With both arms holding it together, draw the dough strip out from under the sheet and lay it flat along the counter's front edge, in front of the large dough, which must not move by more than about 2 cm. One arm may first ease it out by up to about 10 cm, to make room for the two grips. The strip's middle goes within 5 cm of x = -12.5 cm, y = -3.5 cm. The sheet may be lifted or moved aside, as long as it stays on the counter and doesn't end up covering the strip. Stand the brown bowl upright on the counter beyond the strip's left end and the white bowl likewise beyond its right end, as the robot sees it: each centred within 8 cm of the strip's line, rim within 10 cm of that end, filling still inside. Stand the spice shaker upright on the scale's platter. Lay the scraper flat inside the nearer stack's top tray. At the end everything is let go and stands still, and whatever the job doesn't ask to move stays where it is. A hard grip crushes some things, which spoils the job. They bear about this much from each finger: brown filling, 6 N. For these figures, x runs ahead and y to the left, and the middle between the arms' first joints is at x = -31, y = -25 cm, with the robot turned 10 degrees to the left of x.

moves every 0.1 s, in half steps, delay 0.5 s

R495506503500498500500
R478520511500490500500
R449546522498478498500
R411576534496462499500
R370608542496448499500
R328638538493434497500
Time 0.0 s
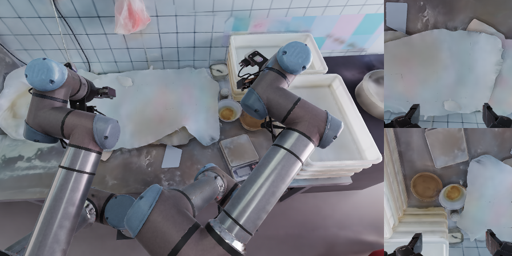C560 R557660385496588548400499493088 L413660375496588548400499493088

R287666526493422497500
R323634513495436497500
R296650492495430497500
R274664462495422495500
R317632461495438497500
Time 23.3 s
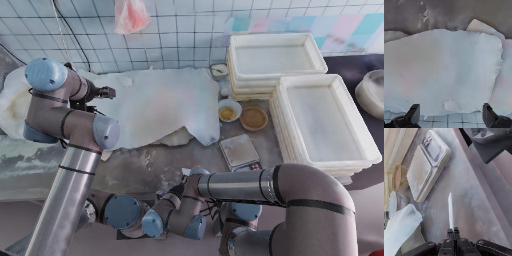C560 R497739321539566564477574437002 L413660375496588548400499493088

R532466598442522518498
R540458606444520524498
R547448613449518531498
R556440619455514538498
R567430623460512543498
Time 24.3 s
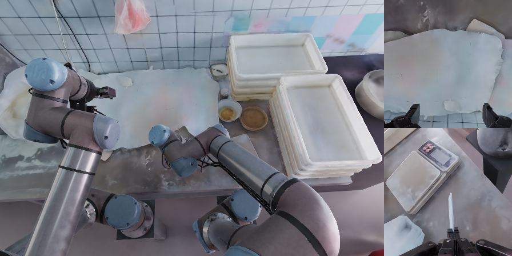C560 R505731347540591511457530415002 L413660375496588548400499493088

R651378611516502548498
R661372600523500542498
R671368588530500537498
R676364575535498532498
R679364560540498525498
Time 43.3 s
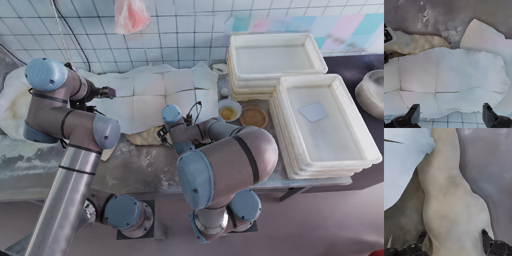C560 R478750385499597525505525403073 L413660375496588548400499493088

R503488475498492500490
R502488469500488500490
R501490463500486500490
R500494459500484500490
R500494457500484500490
R500496467500488500490
R500496467500488500490
R500496469500488500490
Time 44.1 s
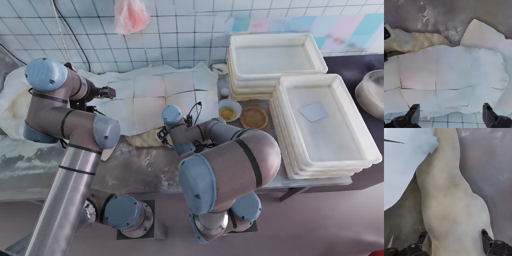C560 R478749382498597524507524403073 L413660375496588548400499493088

R498496472500490502490
R498496472500490502490
R499496474500490502490
R499496476500490500490
R500496480500492500490
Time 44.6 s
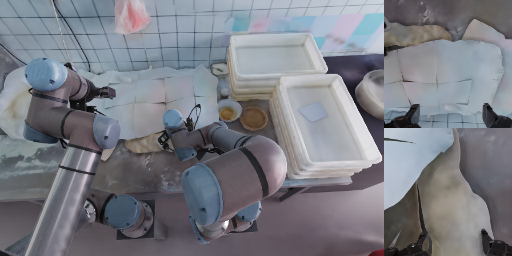C560 R479749376497597524514524404073 L413660375496588548400499493088

R500496480500492500490
R500498480500492500490
R498498482500492500490
R498498482500494500490
R499498484500494502490
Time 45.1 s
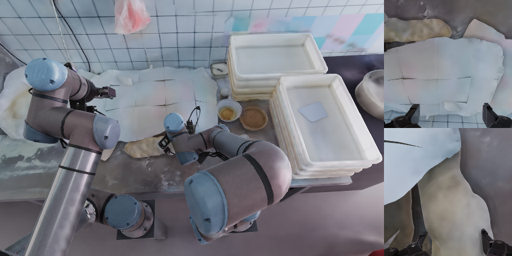C560 R479749372496597523519524405073 L413660375496588548400499493088

R499498486
R500498488
R498496490500496502490
R498496492
R498496492502496500490
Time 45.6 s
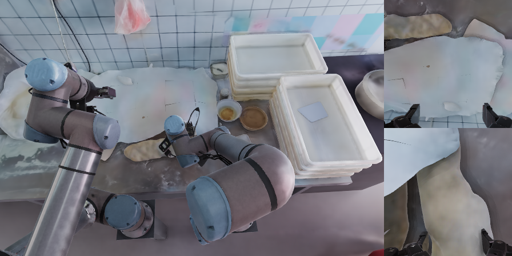C560 R479749369495597523522524405073 L413660375496588548400499493088

R498496492
R498498492500496500490
R500498492
R500498492500496500490
R500498492
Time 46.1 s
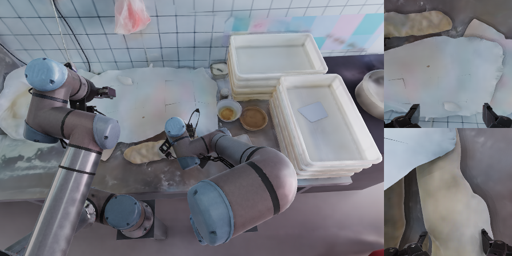C560 R479749367494597523524524406073 L413660375496588548400499493088

R500498490
R498498492
R499494494
R499492496
R500492498
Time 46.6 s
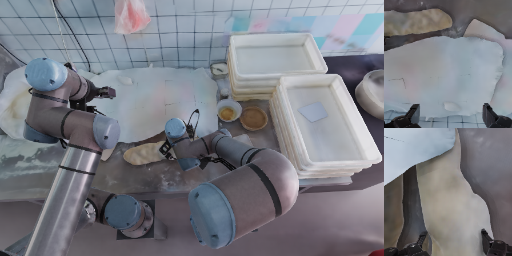C560 R479748366494597523525524406073 L413660375496588548400499493088

R500492500
R498494502
R498496502
R498496502
R498496502
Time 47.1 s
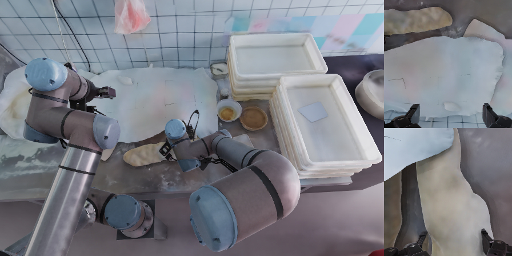C560 R479748365494597523526524406073 L413660375496588548400499493088

hold
hold
hold
hold
hold
hold
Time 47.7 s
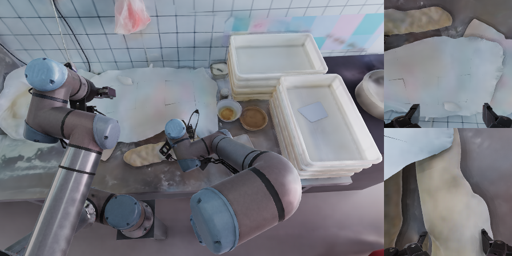C560 R479748365494597523526524407073 L413660375496588548400499493088

L500504500500502500500
L504518501496508503500
L509538504493516505500
L515564505489526508500
L522592506484538509500
L525616505480548512500
L531640500478558513500
L531658494476568513500
L534674485474574511500
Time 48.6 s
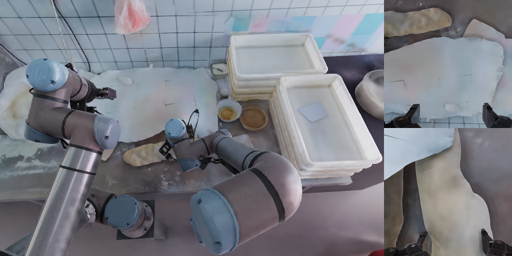C560 R479747365493597523526524407073 L414661375497588547400498496088

L536686475473580509500
L536692464475586507500
L535694452476588505500
L533692440478590500500
L531688431479588498500
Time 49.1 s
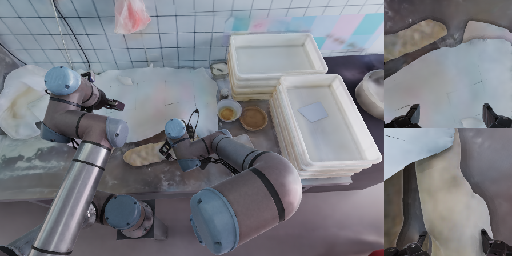C560 R479747365493597523526524407073 L417679375502592538403493522088

L529678423480586494500
L528666417484582491500
L528650415487576488500
L526634415489570488500
L523616420491562487500
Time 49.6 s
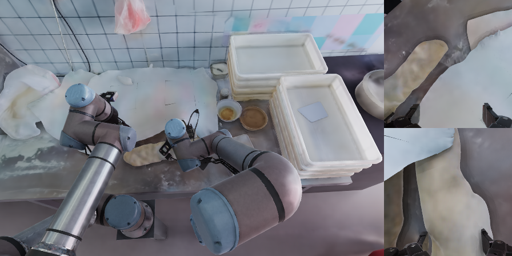C560 R479747365493597523526524407073 L423707370512597523422495562088

L518596427493552487500
L515576440496542489500
L511554455496530491500
L506534470499520494500
L505520483499512496500
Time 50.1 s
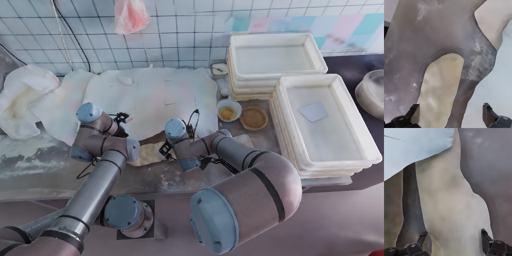C560 R479747365494597523526524407073 L427732358523597507454504589088

L502510489500506498500
L501506496
L502502498
hold
hold
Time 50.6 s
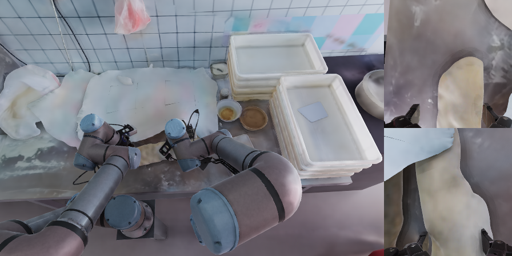C560 R479747365494597523526524407073 L429742350528596500474508596088

hold
L498512502
L497524505
L497534507
L496542509
L496544509
L496546511
L496548509
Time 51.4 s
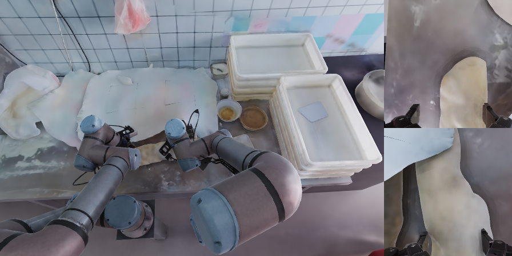C560 R479747365494597523526524407073 L429744349529596499476508597088

L496548509
L496548509500502500500
L498548509
L497536507500502500460
L499524504500502500460
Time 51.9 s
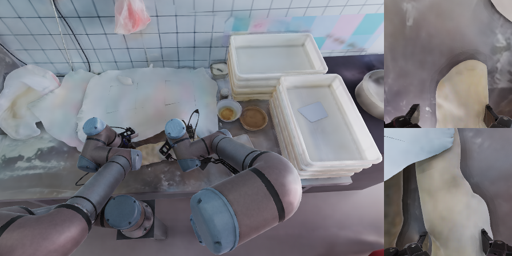C560 R479747365494597523526524407073 L429750350529596499476509597088

L498514502500500500460
L498506502
L498504502500500500460
L500502500500500500460
L500500498500500500460
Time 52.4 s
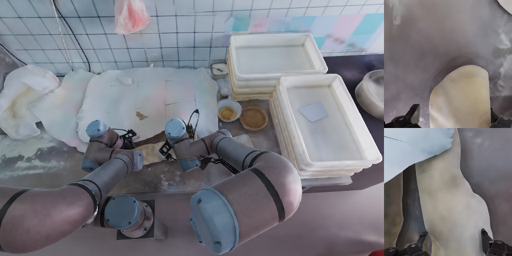C560 R479747365494597523526524407072 L429757351529596499476509597088

L500500498500500500460
L500500498500500500460
L500500498500500500460
hold
hold
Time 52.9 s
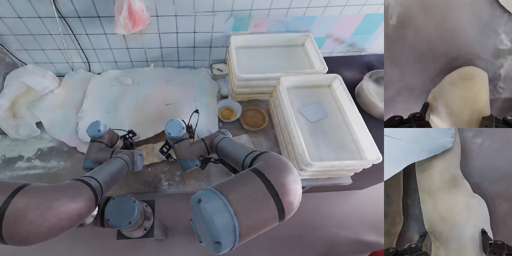C560 R479747365494597523526524407072 L428758352529596499477508597061

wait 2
R500496500 L500492500
R500492500 L500484500
R497492495 L495474493
R494492489 L492466489
R493494487 L492470489
R488498480 L488476482
R484500473 L485484476
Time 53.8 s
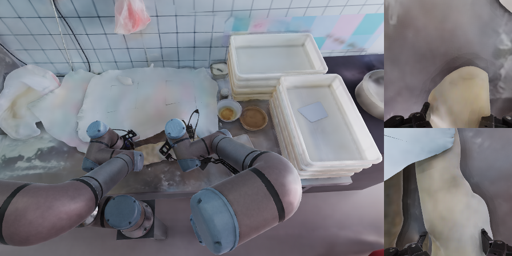C560 R479747365494597523526524407072 L428757351529596499477509597060

R481500465 L482490471
R480502459 L479494465
R477502456 L478496464
R477502456 L476496464500502500490
R477502456 L477496466
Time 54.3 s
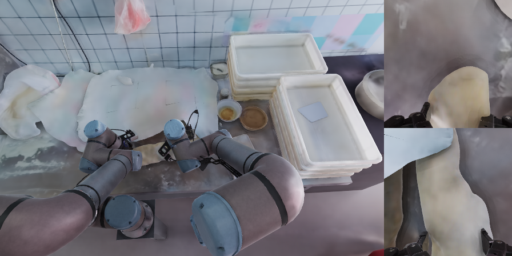C560 R478746364493597523526524407072 L427754350529596498476509597059

R475502456 L475496466
R475502456500502500490 L473496467502504500490
R473502456 L471496469
R473502456 L471496469502504500490
R471502457500504500490 L472498471502506500490
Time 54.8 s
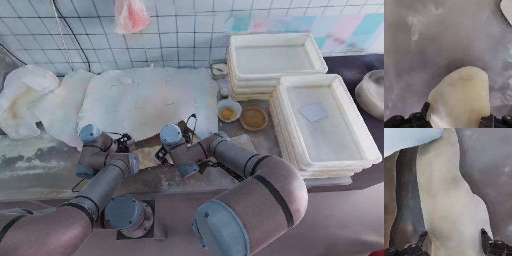C560 R475746359494597523526524407072 L424754344529596498477509597059

R471502457 L470498473
R471502457498504500490 L468498474500506500490
R469500459498506500490 L467498476500506500490
R468500462498506500490 L465496478500506500490
R466500464500508500490 L464496483502508502490
